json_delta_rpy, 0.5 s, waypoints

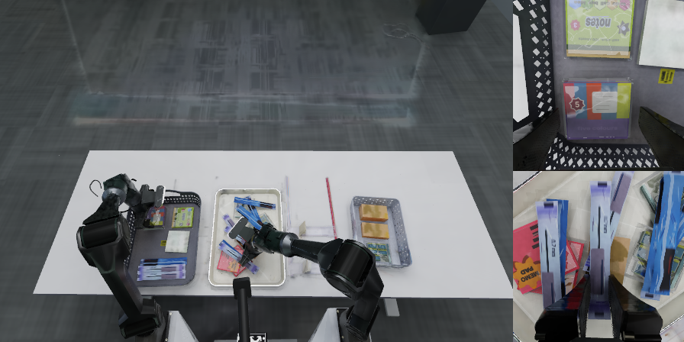R 238 3 47, 23 19 -95, 79 -61 6, 19. L 361 369 54, 0 -14 -99, -100 -6 1, 88. Camera -84 -18 1031, 54 0 -84, -1 -100 -1

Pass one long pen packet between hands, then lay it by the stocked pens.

{"right": {"position": {"x": -3.8, "y": 6.6, "z": 17.1}, "rotation": {"roll": 0.2, "pitch": 0.2, "yaw": -0.2}, "grip": 0.07}, "left": {"position": {"x": -16.0, "y": -34.8, "z": 25.2}, "rotation": {"roll": 2.1, "pitch": 2.4, "yaw": 22.2}}}
